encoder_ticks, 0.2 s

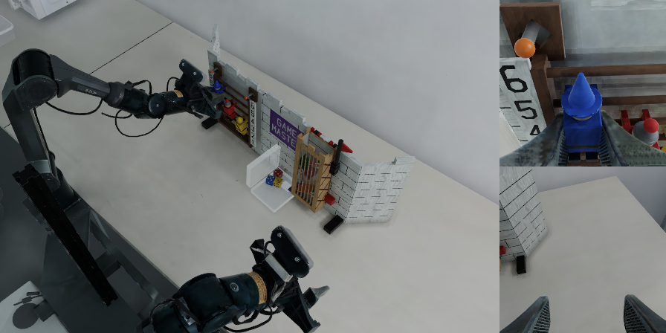R joints -15 32 -42 0 52 -1, 184 -356 293, 80 -21 -57, -26 -97 -1, 55. L joints -24 100 -50 -47 -25 34, 455 183 165, 90 -3 -42, -3 -100 0, 21. Camera -108 -512 1010, 43 43 -79, 70 -71 -1
1882,2407,1570,2054,2640,2040,55,1770,3184,1482,1517,1759,2431,21

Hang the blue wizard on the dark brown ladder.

1882,2407,1570,2054,2640,2040,55,1771,3184,1483,1517,1759,2431,0
